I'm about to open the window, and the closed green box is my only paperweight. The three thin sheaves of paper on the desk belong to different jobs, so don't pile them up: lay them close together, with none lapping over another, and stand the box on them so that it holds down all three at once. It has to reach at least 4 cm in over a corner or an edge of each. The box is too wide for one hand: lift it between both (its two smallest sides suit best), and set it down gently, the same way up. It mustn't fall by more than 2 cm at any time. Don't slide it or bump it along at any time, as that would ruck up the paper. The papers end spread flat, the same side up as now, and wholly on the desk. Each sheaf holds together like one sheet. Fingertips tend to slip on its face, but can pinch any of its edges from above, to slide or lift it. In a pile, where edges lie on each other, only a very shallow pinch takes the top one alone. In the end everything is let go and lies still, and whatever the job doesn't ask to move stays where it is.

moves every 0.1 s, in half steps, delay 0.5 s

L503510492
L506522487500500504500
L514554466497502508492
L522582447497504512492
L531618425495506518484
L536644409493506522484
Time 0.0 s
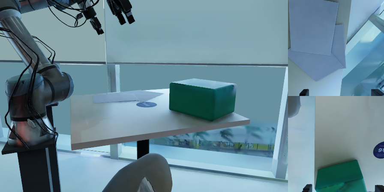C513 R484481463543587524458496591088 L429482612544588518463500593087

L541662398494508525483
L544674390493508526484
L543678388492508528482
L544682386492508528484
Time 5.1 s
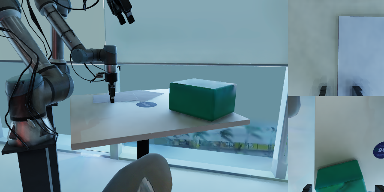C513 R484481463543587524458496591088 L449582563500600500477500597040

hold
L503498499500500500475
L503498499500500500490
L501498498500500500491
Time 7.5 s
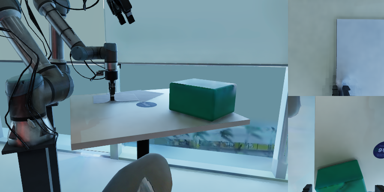C513 R484481463543587524458496591088 L450578560500600500477500597009

L563498329
L564500328
L564500328
L563502327
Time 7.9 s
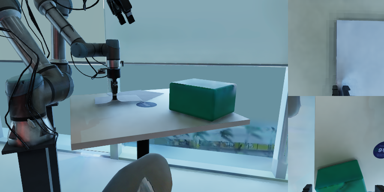C513 R484481463543587524458496591088 L456574545500600500477500597009

L560508334
L558514342
L549522363
L541528384
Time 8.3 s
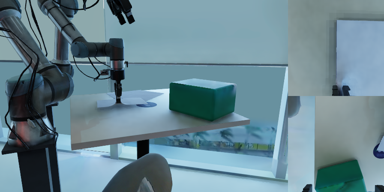C513 R484481463543587524458496591088 L464573525500600500477500597009

L530530415
L521530440
L514522464
L508516479
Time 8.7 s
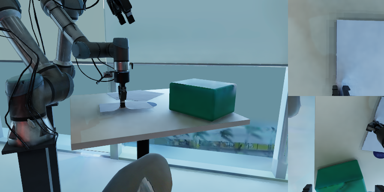C513 R484481463543587524458496591088 L472574505500600500477500597009

L505508489
L502506494
L499504497
L499502497
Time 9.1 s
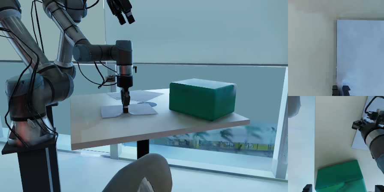C513 R484481463543587524458496591088 L476577494500600500477500597009

hold
hold
hold
hold
